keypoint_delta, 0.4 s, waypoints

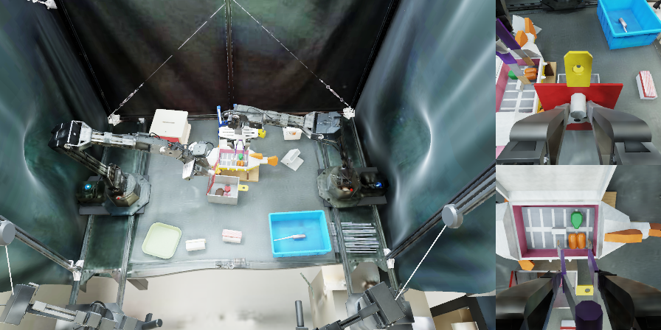R -19 1149 793, 4 100 -1, 100 -4 -6, 34. L -138 1157 688, 72 69 -6, -9 0 -100, 18. Camera 1340, 1 85 53, 100 -1 0

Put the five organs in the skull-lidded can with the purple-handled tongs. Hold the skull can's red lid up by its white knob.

R500514498509501500499499500 L500500499501500504500500495
